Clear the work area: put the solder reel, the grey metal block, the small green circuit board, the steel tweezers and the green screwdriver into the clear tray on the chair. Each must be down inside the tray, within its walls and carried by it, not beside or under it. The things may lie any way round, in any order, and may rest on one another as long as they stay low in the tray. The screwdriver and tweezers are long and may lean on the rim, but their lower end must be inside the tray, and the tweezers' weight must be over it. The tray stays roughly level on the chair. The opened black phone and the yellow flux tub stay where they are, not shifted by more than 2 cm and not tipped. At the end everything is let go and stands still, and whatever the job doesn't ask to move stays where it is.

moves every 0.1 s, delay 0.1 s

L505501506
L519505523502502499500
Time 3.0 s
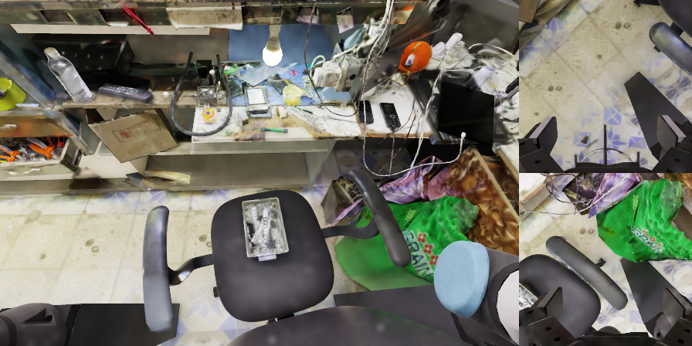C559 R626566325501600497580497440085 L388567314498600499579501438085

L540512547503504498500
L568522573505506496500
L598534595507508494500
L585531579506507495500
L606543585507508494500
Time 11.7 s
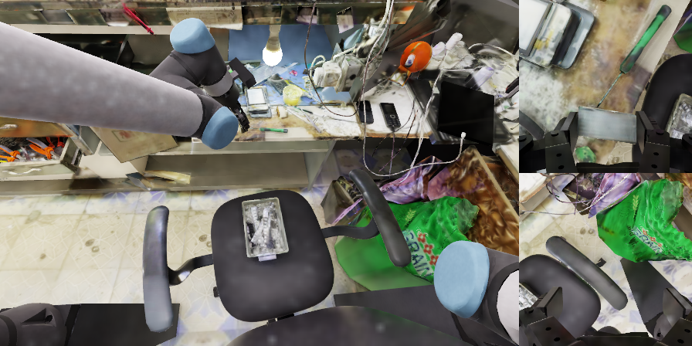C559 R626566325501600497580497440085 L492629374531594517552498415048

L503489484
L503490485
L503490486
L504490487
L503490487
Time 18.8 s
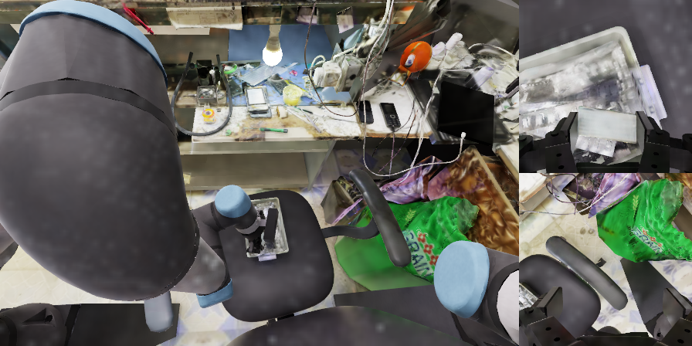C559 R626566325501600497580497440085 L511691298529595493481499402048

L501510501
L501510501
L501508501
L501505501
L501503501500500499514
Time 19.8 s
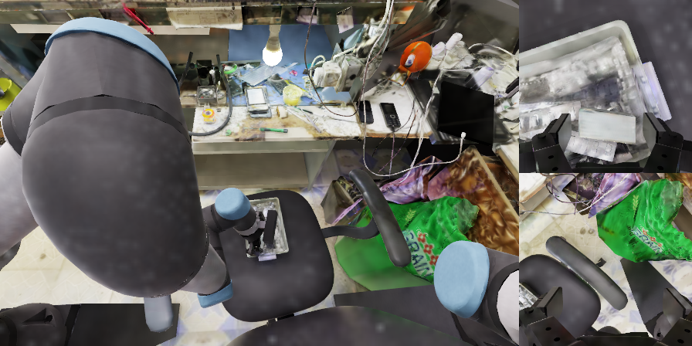C559 R626566325501600497580497440085 L511695298530595493481499402062

hold
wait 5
L500495500
L500489500
L500484500
L500480500
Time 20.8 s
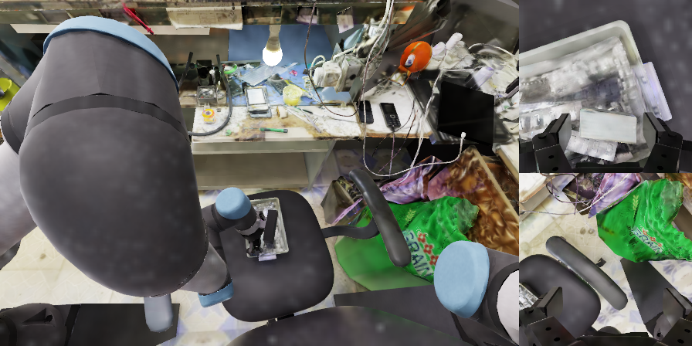C559 R626566325501600497580497440085 L511694298529595493481498402062

L501478501
L501477501
L501482501500500499465
L501486500500500499465
L501491500500500499465
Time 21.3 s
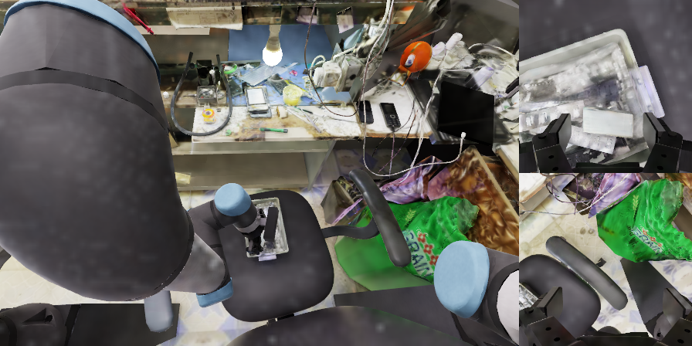C559 R626566325501600497580497440085 L511689298529595493481498402062

L501494500
L501496500500500500480
L501496500500500500495
L501497500
L501497500
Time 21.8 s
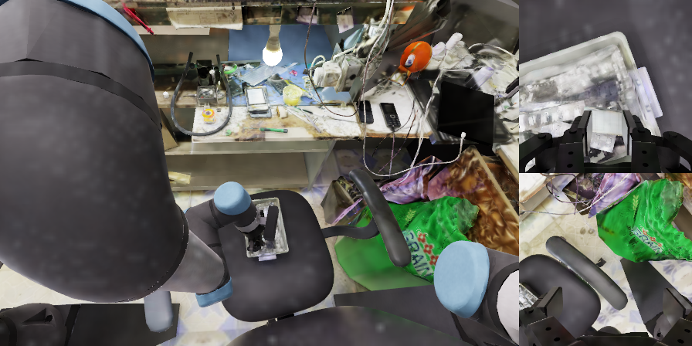C559 R626566325501600497580497440085 L511688298530595493481498402027

L500499500
hold
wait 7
L501500502501498500500
L505499507501495501500
L510497515502490502500
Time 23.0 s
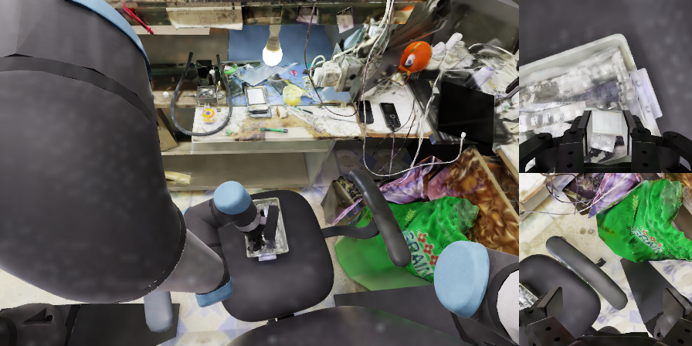C559 R626566325501600497580497440085 L511687298530595493482498402027

L518493525504484503500
L526488536505477503500
L533481546507471503500
L539473555509465503500
L543464562510460502500
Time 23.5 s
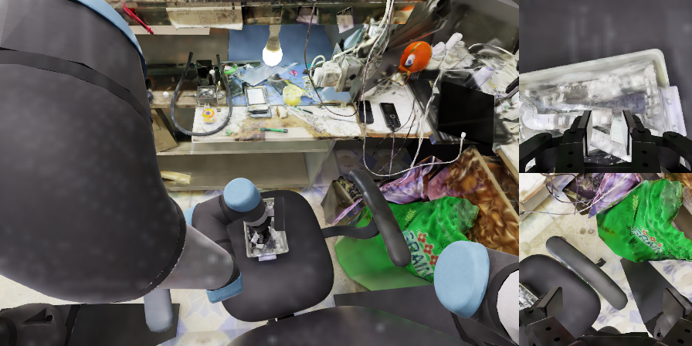C559 R626566325501600497580497440085 L516685306527596502500502400027

L546455568512456500500
L548445572513453498500
L547436574514451496500
L546427574515450494500
L543419572516451491500
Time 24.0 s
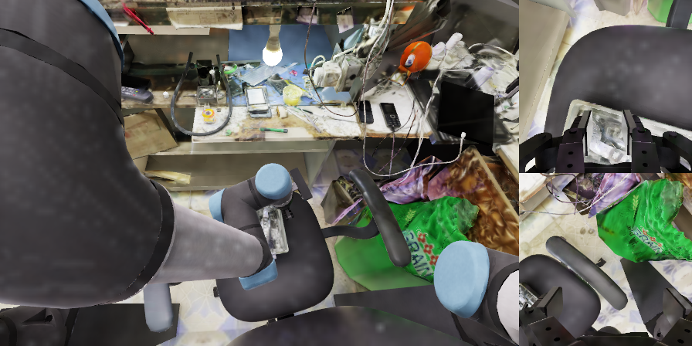C559 R626566325501600497580497440085 L529673327520595525544514412027

L540413569517452489500
L536410565518454488500
L532409559518457487500
L527410553517461486500
L522415545516466486500
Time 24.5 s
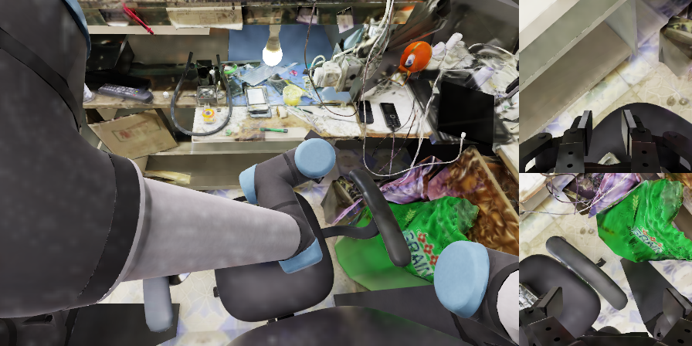C559 R626566325501600497580497440085 L540649347511586549582520447027

L518424537514471487500
L514436529511477489500
L510451521508484492500
L507467513505490494500
L505479507503494496500
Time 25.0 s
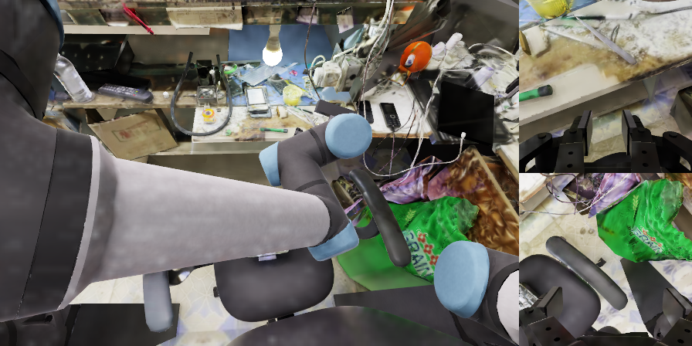C559 R626566325501600497580497440085 L545629358505578562596514475027

L503487503502497498500
L502491501
L502493500
L502494500
L502495500
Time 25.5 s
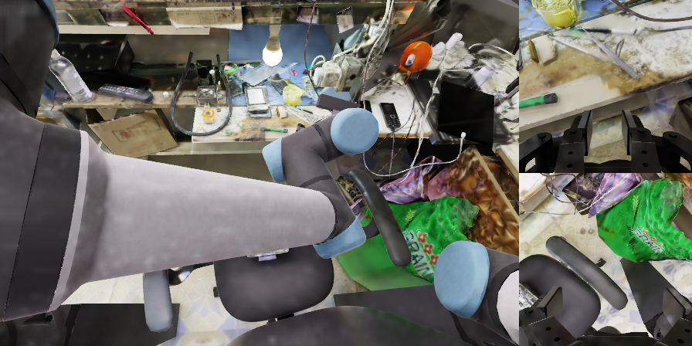C559 R626566325501600497580497440085 L546626359504577564597513479027

L502496500
L501498500
hold
hold
hold
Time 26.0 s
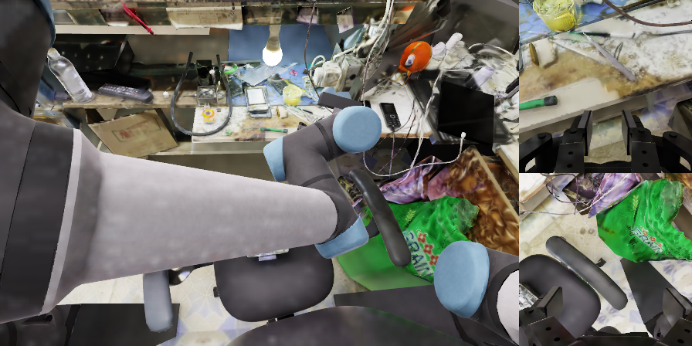C559 R626566325501600497580497440085 L546624359504576564597512479027

hold
L501502501500499500500
L503504505500495499500
L507507511500489499500
L510511518501483498500
L513515525502476497500
L514518531503471497500
L514519534505468496500
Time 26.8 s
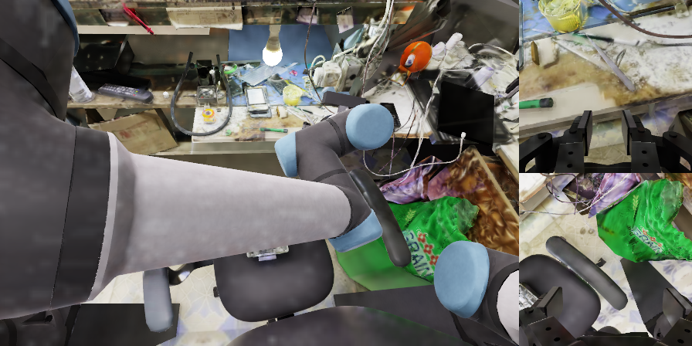C559 R626566325501600497580497440085 L549625363498576565599510492027

L512519536507466496500
L510519535509467496500
L507517534510469496500
L505516530510472496500
L502514525509477497500
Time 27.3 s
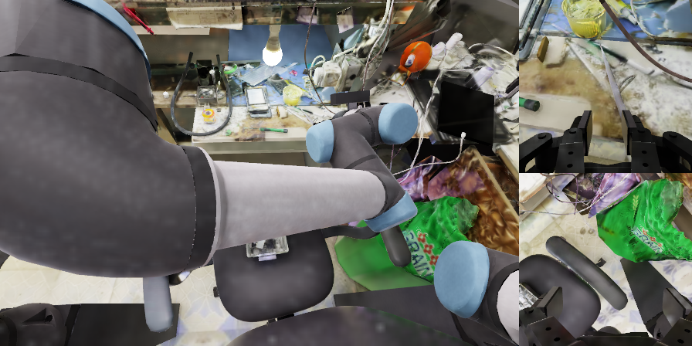C559 R626566325501600497580497440085 L554629372479572566597504525027

L500512519507483498500
L499510513504489499500
L498509508502493500500
L497508505501496500500
L497507504
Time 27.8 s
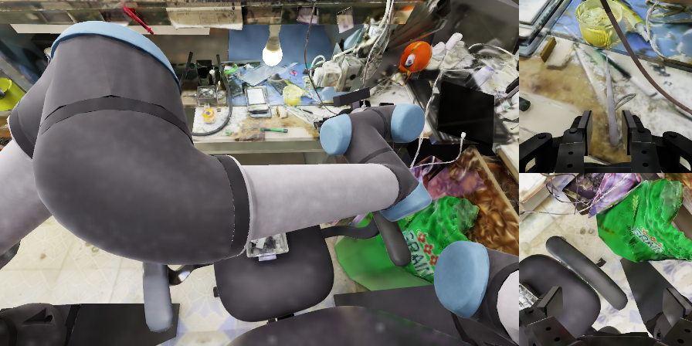C559 R626566325501600497580497440085 L555630377470568567591499541027

L497507503
L497506502
L498505501
L499503501
hold
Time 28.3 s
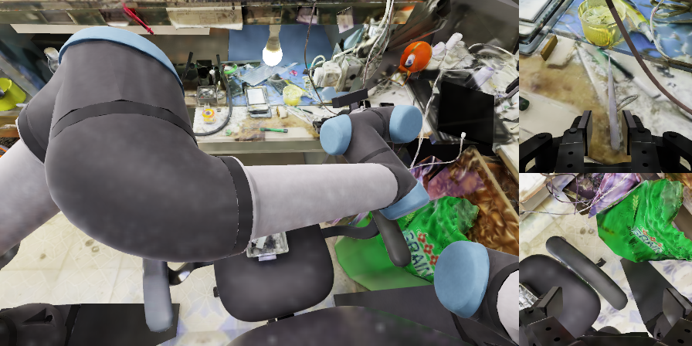C559 R626566325501600497580497440085 L554632378469568567590499543027

hold
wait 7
L500502504501500501500
L500506509502501501500
L499510511503501502500
L498513513503501502500
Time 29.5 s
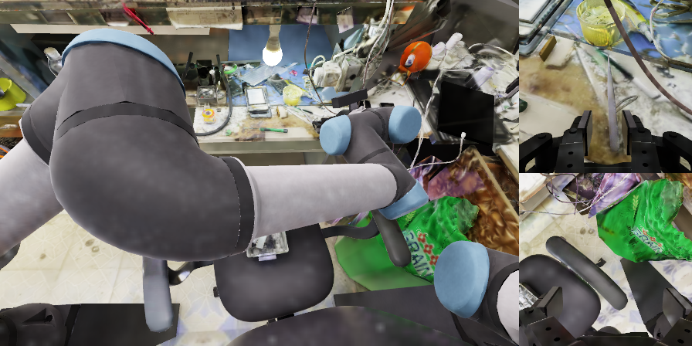C559 R626566325501600497580497440085 L555632379469567567591499542027

L497515511
L497515510
L497513508
L497512506
L497510505
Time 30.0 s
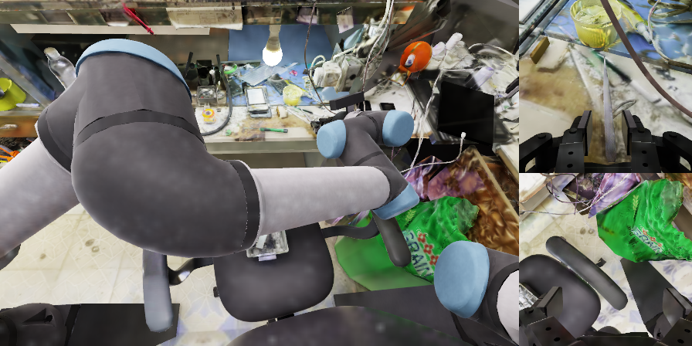C559 R626566325501600497580497440085 L554636382469565569591500542027

L497510504
L498508503
L498506502
L499505501
L499504501
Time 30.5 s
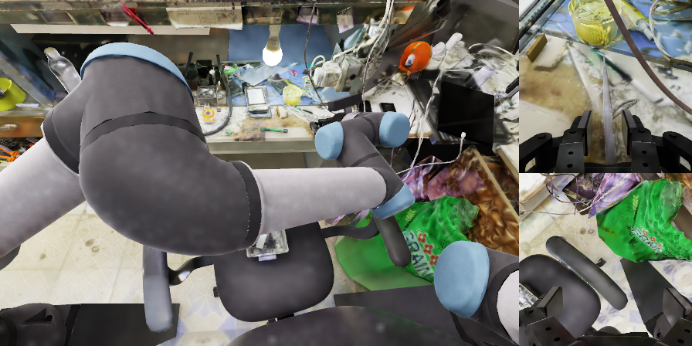C559 R626566325501600497580497440085 L554637383469565569591500542027

L499503501500500500473
L499503501500500500473
L499502501500500500473
hold
L499501500500500500488
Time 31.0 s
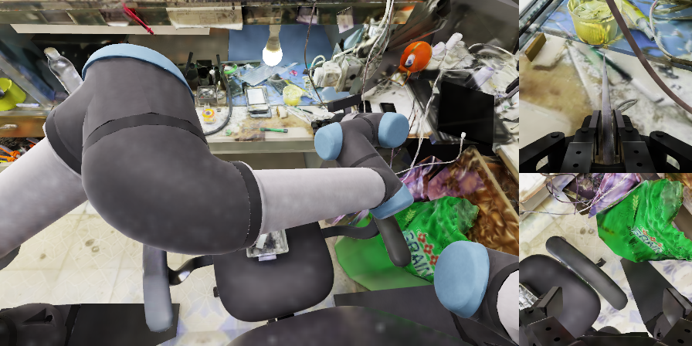C559 R626566325501600497580497440085 L554638383469565569591499542010

L499501499499500500491
L499501499499500500491
L499501499499500500491
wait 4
L498497497
L497493496
L497489494
L496486492
L498482491
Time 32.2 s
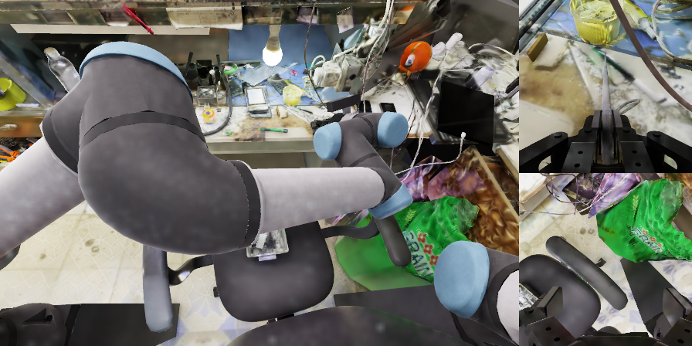C559 R626566325501600497580497440085 L553638383469566569591500542009

L499479490
L501477488
L502476487
L502480489
L503483492
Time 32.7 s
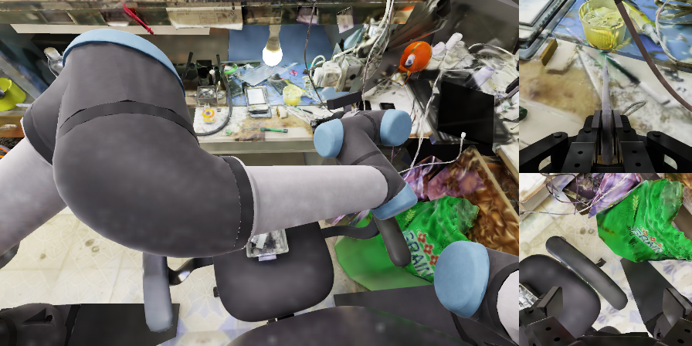C559 R626566325501600497580497440085 L552634380468566568591501542009

L503487494
L503490496
L503491497
L503492497
L503492498
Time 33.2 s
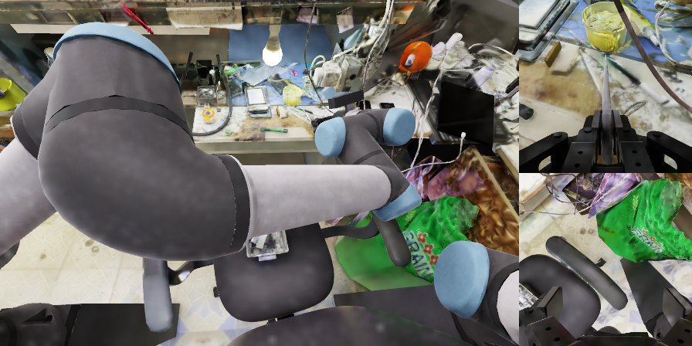C559 R626566325501600497580497440085 L552632379468566568591500542009

L502494498
L501496499
hold
hold
hold
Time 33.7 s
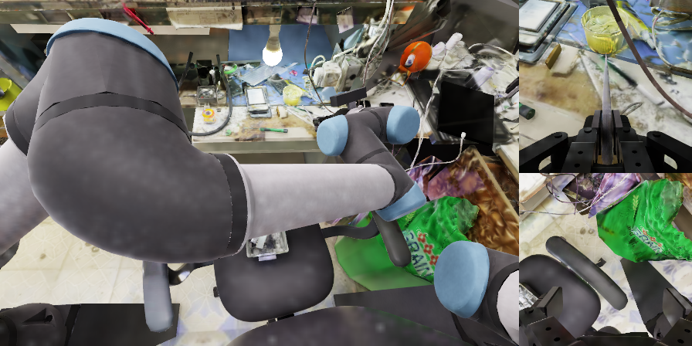C559 R626566325501600497580497440085 L553630378469566569591500542009

L500502501
L500502501
L500502501
L500502501
L500502501
L500502500
L499503500
L499503500
L499502499
L499501497499503501491
L498499493498506501491
L496496488496510500491
L495491482495515500491
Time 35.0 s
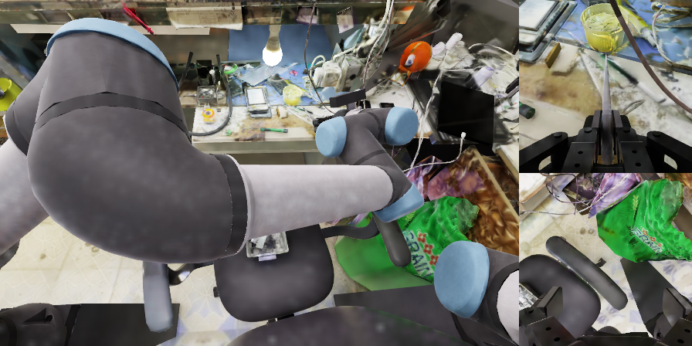C559 R626566325501600497580497440085 L552631378470566569592501540009

L493487476494519499491
L490483471494523499491
L487480466495527500491
L482477463496530500491
L478474460497532500491
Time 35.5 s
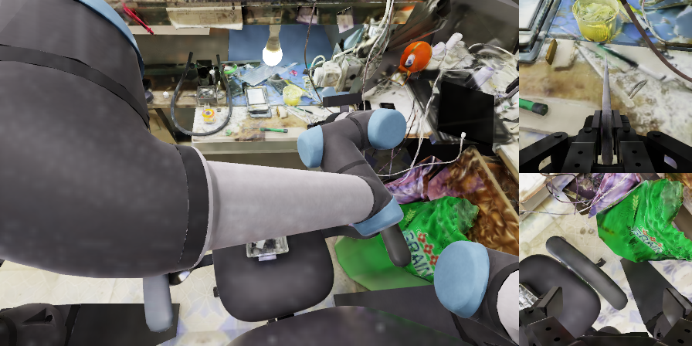C559 R626566325501600497580497440085 L549629371483570569598503521009

L473472458498533500491
L470470457500533500491
L467469457502532500491
L466469458503531500491
L466470461504528500491
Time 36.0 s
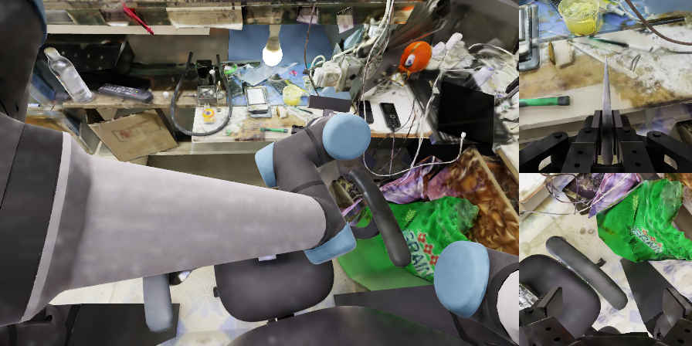C559 R626566325501600497580497440085 L541622360506572569599504487009

L468472465504525499491
L473476471504521499491
L480481478504515499491
L487486485503510499491
L493489490502506499491
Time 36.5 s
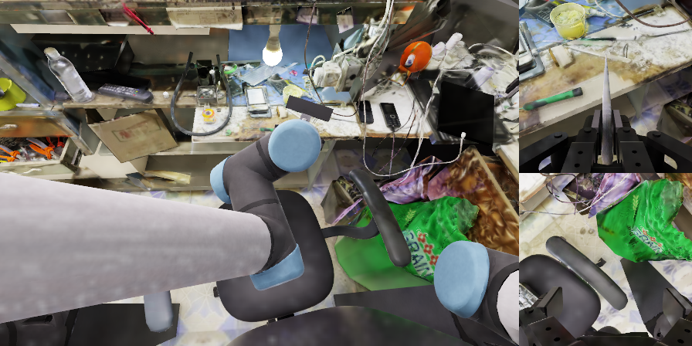C559 R626566325501600497580497440085 L532616350522569568593505464009

L497492494501503499491
L499493496
L500494498
L500495498
L500495499
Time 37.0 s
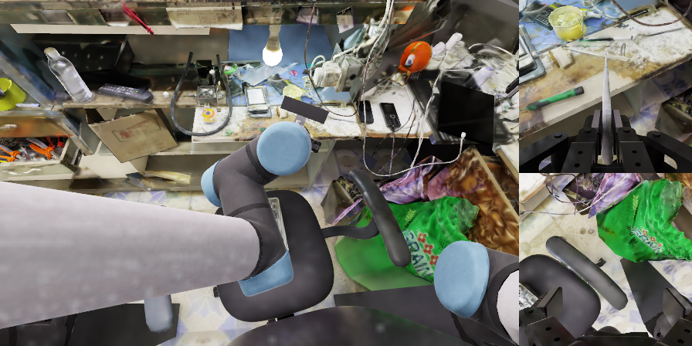C559 R626566325501600497580497440085 L530615349525569568592506461009

L501496499
L501498499
L500499500
hold
hold
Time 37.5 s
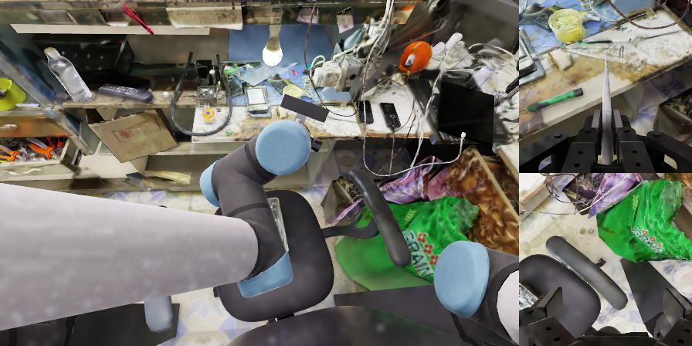C559 R626566325501600497580497440085 L531614348526568568592505460009

L500503500500501501491
L500507500499502503491
L500513499498505505491
L499522499497509508491
L498532498495513511491
L497541497493517514491
L496549496492521516491
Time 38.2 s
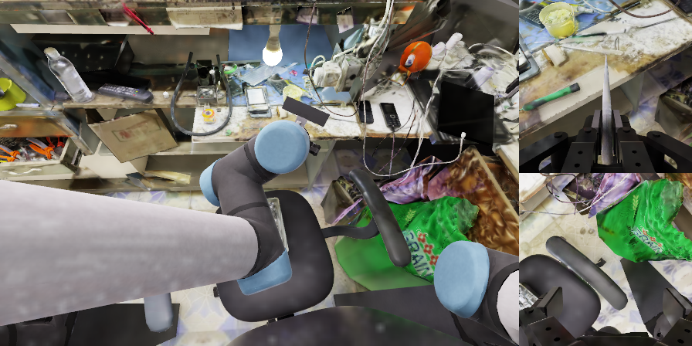C559 R626566325501600497580497440085 L531617348527571565588509454009

L495556494491525518491
L494562491490529519491
L492567489488533519491
L490570486487536519491
L488572483486539518491
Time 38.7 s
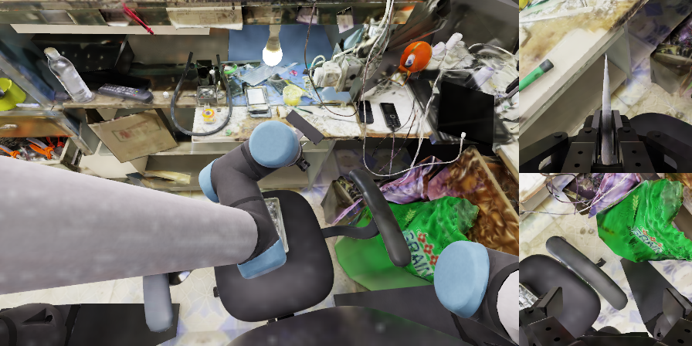C559 R626566325501600497580497440085 L530633345528582550570518431009

L486573480486541516491
L484572478486543514491
L483571475485544512491
L481568473485545509491
L480565471485546505491
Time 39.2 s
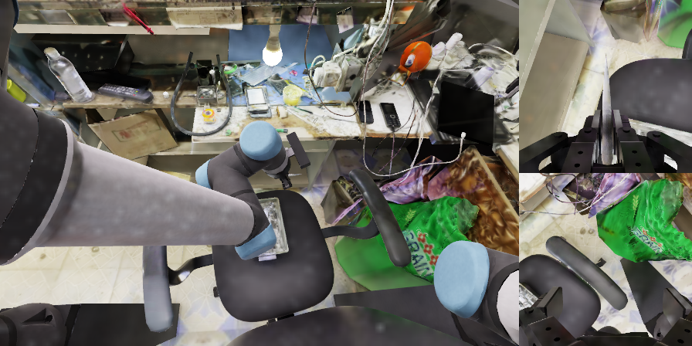C559 R626566325501600497580497440085 L526654339531592525531515406009

L479561469485546502491
L479557468485545498491
L479552468486543495491
L479546469487541492491
L480541470487539490491
